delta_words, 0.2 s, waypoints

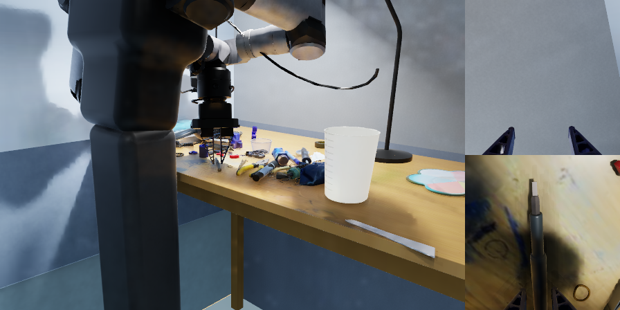R -40 260 1017, 1 99 -14, 99 0 11, 21. L -28 9 1466, 58 14 81, -76 -28 59, 42. Camera 277, 0 24 97, 100 0 0

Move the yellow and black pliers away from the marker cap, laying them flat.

R up 18 away 1 tipaway 0 open 1 L right 0 open 1
